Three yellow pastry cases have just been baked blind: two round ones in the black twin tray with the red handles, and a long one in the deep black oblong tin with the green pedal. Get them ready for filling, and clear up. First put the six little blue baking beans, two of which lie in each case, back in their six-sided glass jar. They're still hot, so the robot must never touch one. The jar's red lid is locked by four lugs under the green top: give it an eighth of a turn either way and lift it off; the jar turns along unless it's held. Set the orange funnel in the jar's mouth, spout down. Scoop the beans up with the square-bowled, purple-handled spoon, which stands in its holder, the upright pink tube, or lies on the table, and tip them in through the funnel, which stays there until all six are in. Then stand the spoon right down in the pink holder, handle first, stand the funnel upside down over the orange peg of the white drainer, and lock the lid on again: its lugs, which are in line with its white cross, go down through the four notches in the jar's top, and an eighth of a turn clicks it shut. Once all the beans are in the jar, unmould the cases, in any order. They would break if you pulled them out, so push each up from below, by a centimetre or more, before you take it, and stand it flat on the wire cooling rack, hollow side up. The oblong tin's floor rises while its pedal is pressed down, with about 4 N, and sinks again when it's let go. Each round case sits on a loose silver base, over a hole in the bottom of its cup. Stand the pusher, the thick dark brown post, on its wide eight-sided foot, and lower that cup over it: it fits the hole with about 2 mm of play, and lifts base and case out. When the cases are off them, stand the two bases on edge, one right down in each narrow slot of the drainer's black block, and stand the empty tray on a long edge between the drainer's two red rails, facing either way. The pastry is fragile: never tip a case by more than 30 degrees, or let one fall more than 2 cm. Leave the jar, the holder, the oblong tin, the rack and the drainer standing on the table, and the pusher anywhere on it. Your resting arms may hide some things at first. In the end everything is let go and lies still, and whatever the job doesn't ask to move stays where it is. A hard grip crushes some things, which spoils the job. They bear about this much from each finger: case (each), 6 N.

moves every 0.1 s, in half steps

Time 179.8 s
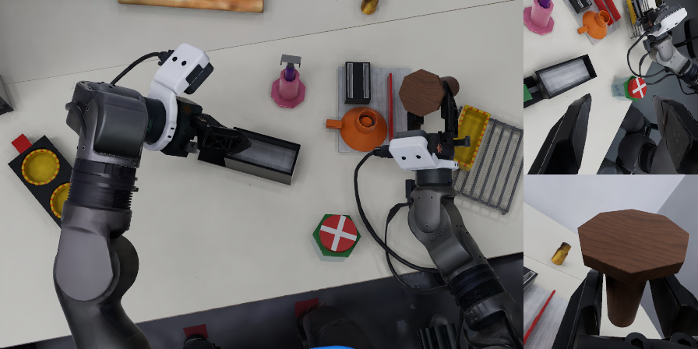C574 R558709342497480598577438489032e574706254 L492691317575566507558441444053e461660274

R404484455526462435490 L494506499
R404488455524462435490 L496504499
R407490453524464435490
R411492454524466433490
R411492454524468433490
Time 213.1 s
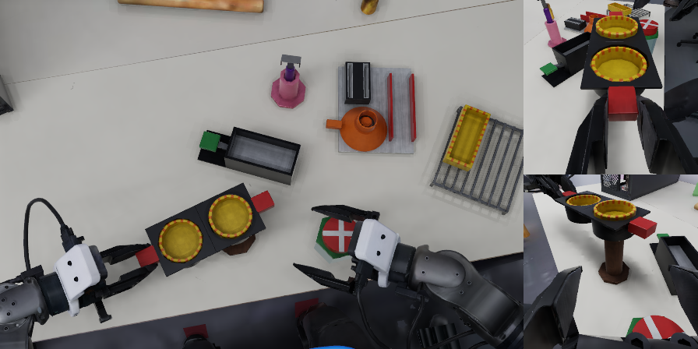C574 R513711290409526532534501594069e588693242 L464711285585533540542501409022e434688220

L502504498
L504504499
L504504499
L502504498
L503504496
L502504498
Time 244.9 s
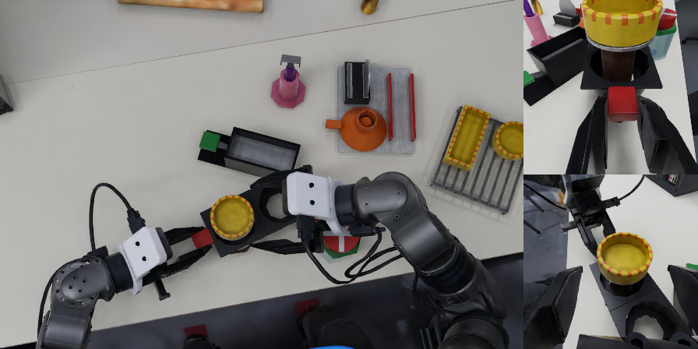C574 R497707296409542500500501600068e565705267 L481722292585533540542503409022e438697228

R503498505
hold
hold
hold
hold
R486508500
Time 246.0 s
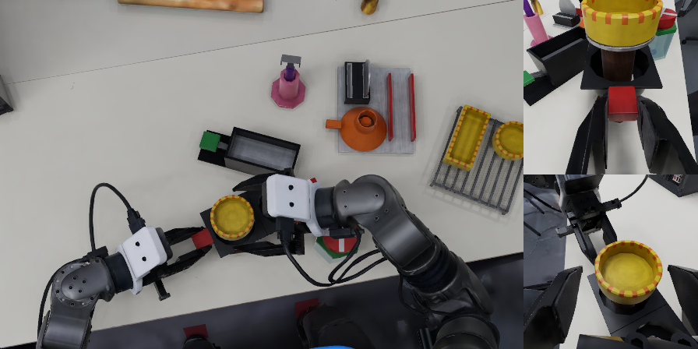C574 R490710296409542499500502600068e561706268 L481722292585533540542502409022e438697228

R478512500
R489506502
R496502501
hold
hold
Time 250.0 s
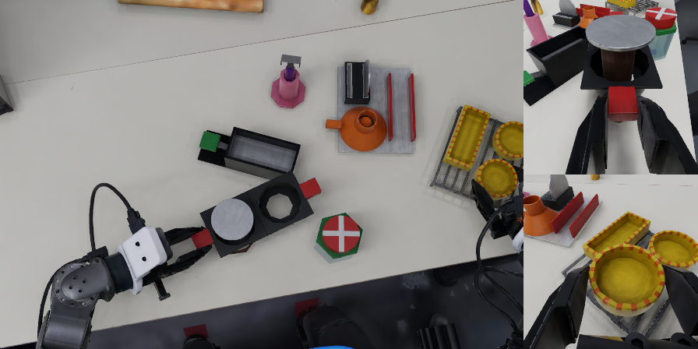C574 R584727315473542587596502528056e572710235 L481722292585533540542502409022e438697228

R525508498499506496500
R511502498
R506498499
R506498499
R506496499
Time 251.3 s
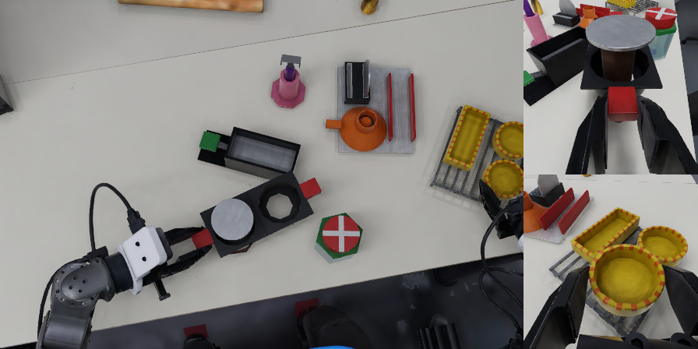C574 R586728315476543587596500527056e573709235 L481722292585533540542502409022e438697228

R502522500
R498524500
R496520501
R496520501
R496520501
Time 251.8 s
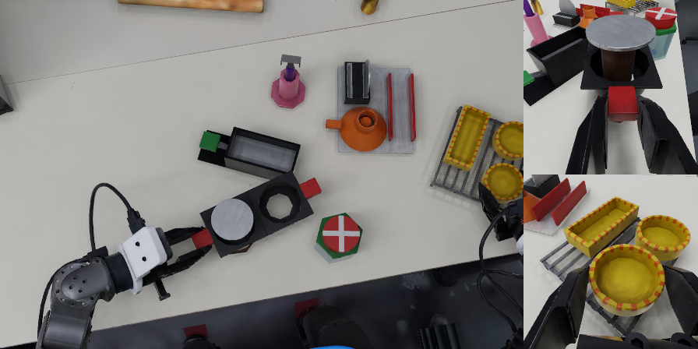C574 R587732315476543587596500527056e572710236 L481722292585533540542502409022e438697228

R496520501
R494514501
R494508501
R494504501
R494504501
R496504501
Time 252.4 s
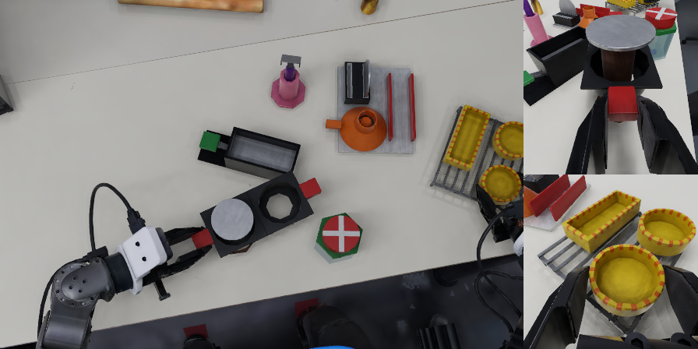C574 R587733315476543587596500527056e571710236 L481722292585533540542502409022e438697228

R496502501
hold
hold
R498500500502500500513
R500500500502500500513
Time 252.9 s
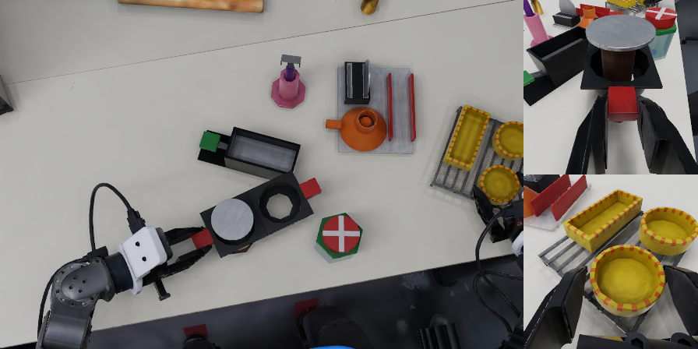C574 R586734315475543587596501527064e571710236 L481722292585533540542502409022e438697228

R500498500502500500509
hold
hold
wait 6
R507492483
R512480464498500500500
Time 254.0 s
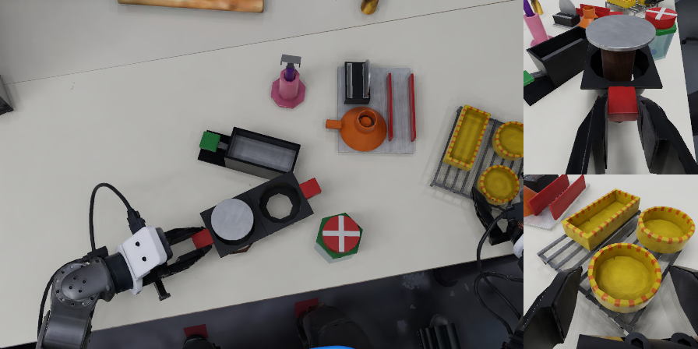C574 R588733313477543587597500526069e571710235 L481722292585533540542502409022e438697228

R514464454
R510454453
R505464472
R502478488
R498492500
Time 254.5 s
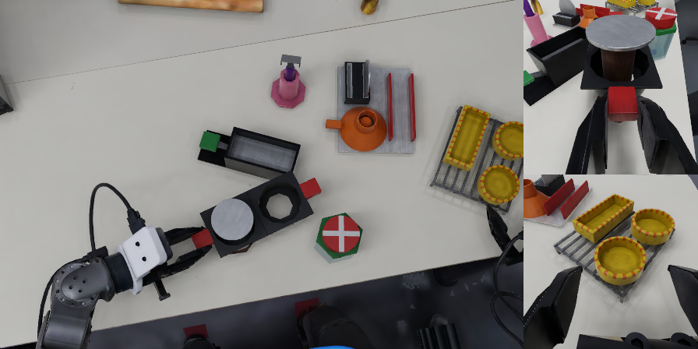C574 R590728306476543587597500526069e572708228 L481722292585533540542502409022e438697228

hold
hold
hold
R495484493500498486460
R492468486501494472460
R480448484505488450461
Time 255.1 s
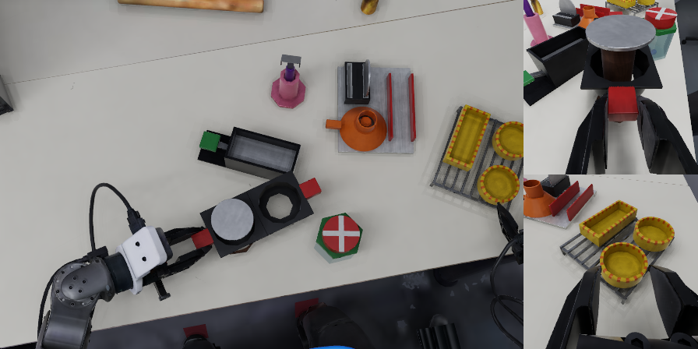C574 R588724305478544587595491529030e573707226 L481722292585533540542502409022e438697228

R472440485507484438481
R453442500512478431493
R443452512518474430500
R429462522524470433500
R421468523526466433500
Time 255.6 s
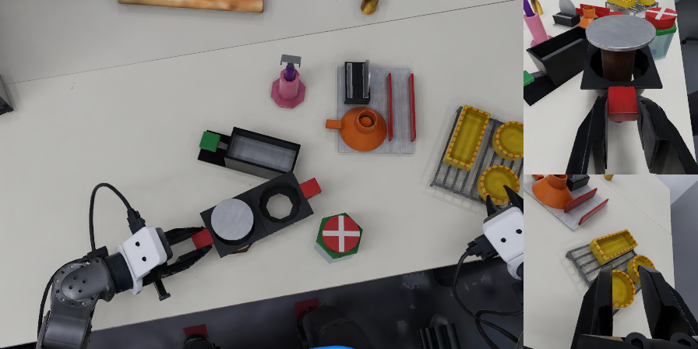C574 R577712306483543589573445540018e573704221 L481722292585533540542502409022e438697228

R403470520531462440500
R390472513536458445500
R376472503539452454500
R369474495540450458500
R365478482541448465500
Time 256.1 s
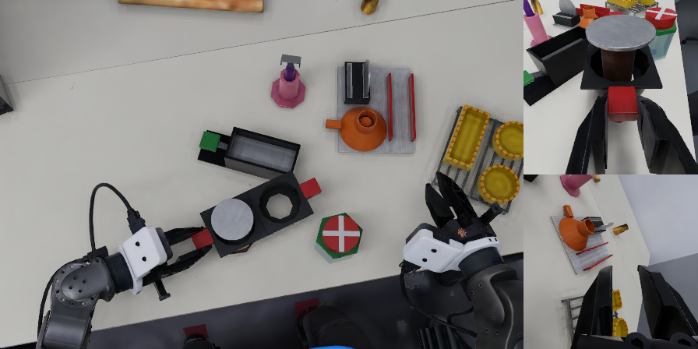C574 R553705308467527591534414538018e573704220 L481722292585533540542502409022e438697228

R363482472540448468500
R363488460539446476500
R362492451538444480500
R365504446535442486500
R368516444535442488500
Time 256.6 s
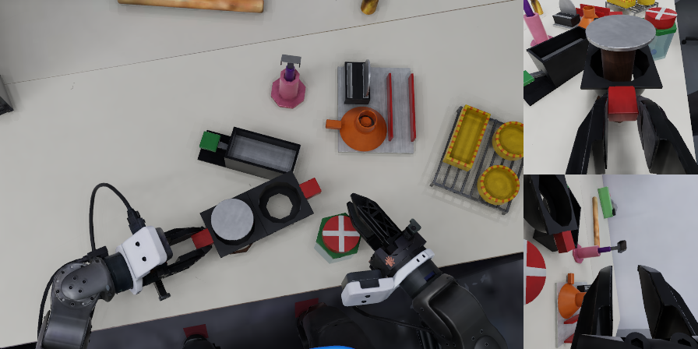C574 R526703300437510577508402519018e573705222 L481722292585533540542502409022e438697228

R376536444532440493500
R382550443529440497500
R405554449521450498500
R424548456514460498500
R455530470506476501500
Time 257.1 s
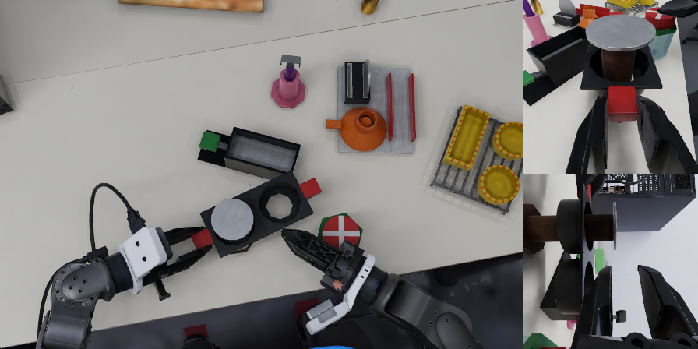C574 R506711291414500551500400501018e571709229 L481722292585533540542502409022e438697228

R475514481502488502500
R488502490
R491498494
R491498494
R491498494
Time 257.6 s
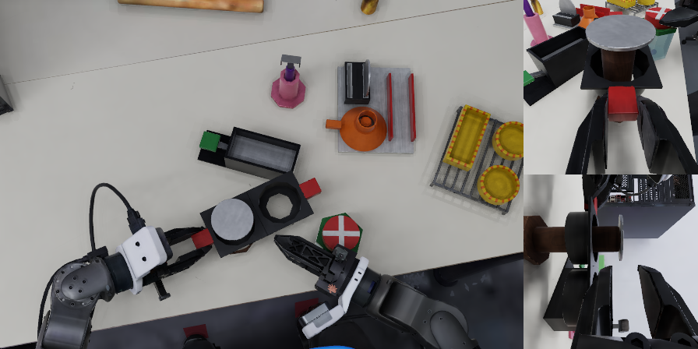C574 R504712290413499549501400500018e571709230 L481722292585533540542502409022e438697228

R493500495
R496500497
hold
hold
hold
R487498506
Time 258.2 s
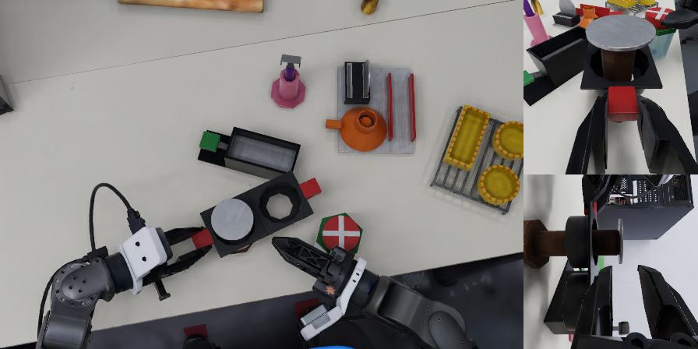C574 R503712290412499548502400500018e570710230 L481722292585533540542502409022e438697228

R473498514
R466502518
R466506518
R469506517
R471504517
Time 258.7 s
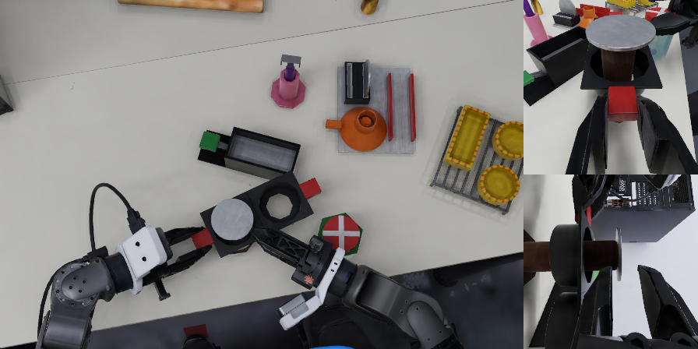C574 R496711293412498548502400500018e566713234 L481722292585533540542502409022e438697228

R482506511
R493506505
R500504502
hold
hold
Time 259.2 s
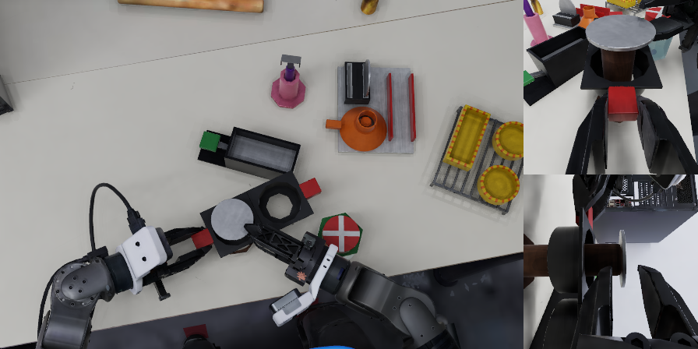C574 R494712294412499548502400500018e564714236 L481722292585533540542502409022e438697228

R500500502500500500482
R500500500500500500482
R500500500500500500494
hold
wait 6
Re524492516
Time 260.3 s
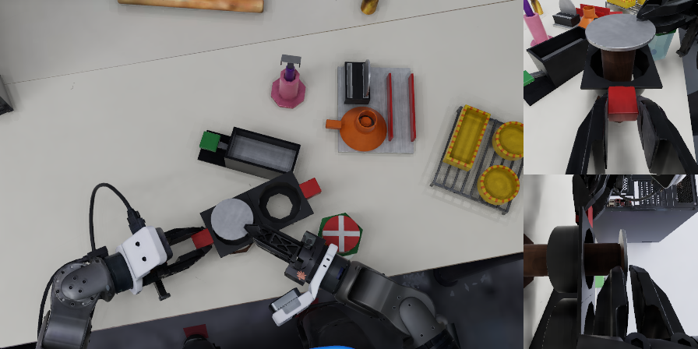C574 R494712294412499548501400500003e565713237 L481722292585533540542502409022e438697228

Re545480534
Re556472548
Re550468553
Re548462561
R504502503e544456571
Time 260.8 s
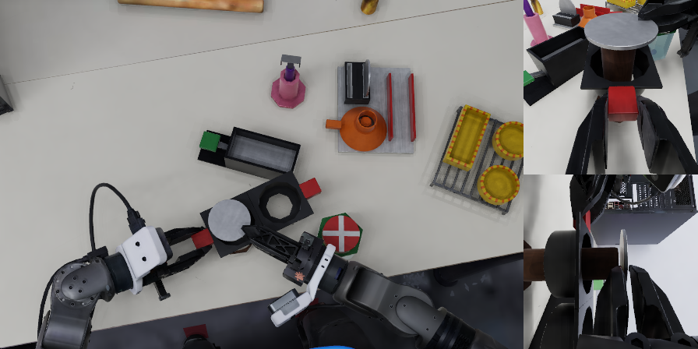C574 R493711294412498547503400500003e574708246 L481722292585533540542502409022e438697228

R506506503e537450576
R510510504e529448578
R511512504499504496498e520444581
R513512506499504494498e513452567
R515514509499504494498
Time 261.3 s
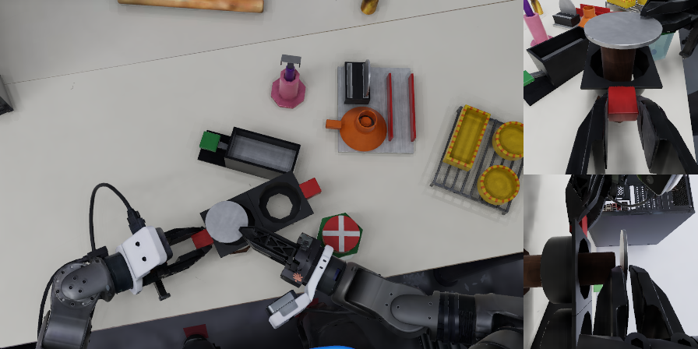C574 R493711293411498546504400502003e578700259 L481722292585533540542502409022e438697228

R514510511501506494498
R510502510505504495498
R506500509505502495498
R503500505
hold
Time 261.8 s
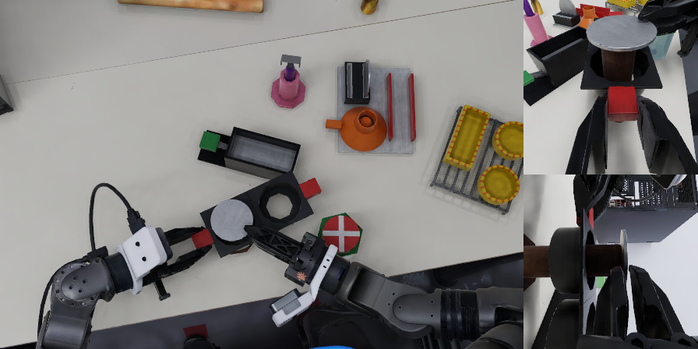C574 R494712294412499548502400501003e578698261 L481722292585533540542502409022e438697228

hold
hold
hold
hold
R500486502
R500472502
